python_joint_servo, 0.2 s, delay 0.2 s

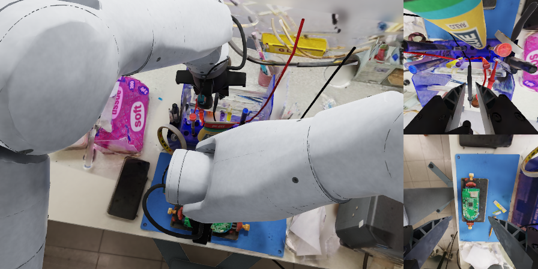R joints 41 -91 -43 -123 121 40 -3, 223 7 120, 0 -5 -100, 100 0 0, 72. L joints 138 97 -106 -84 -23 -37 -15, 480 37 168, 12 -14 -98, -5 99 -15, 19. Camera 121 2 790, 38 7 -92, 18 -98 0
right.servo_j([0.714, -1.584, -0.757, -2.141, 2.107, 0.701, -0.045])
right.gripper.move(0.072)
left.servo_j([2.415, 1.687, -1.842, -1.465, -0.394, -0.639, -0.267])
left.gripper.move(0.019)

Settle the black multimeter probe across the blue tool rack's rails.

left.servo_j([2.367, 1.673, -1.844, -1.471, -0.413, -0.675, -0.285])
left.gripper.move(0.034)
